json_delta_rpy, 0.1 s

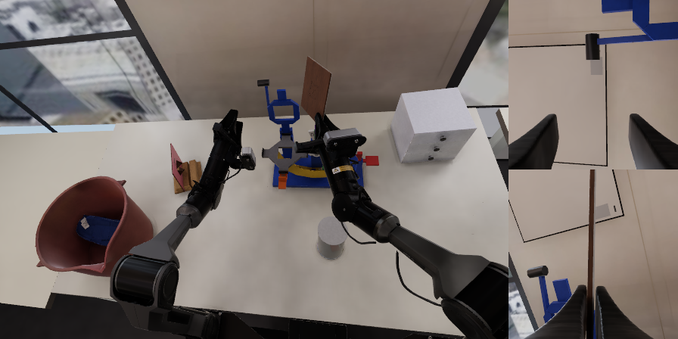R 455 -4 350, 95 28 15, 32 -90 -29, 4. L 482 216 323, 96 -23 14, 14 2 -99, 52. Camera -6 1 892, 50 22 -84, 12 -98 -18

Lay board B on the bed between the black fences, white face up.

{"right": {"position": {"x": -3.4, "y": 6.5, "z": -1.2}, "rotation": {"roll": -3.9, "pitch": -1.3, "yaw": 0.5}, "grip": 0.00}}
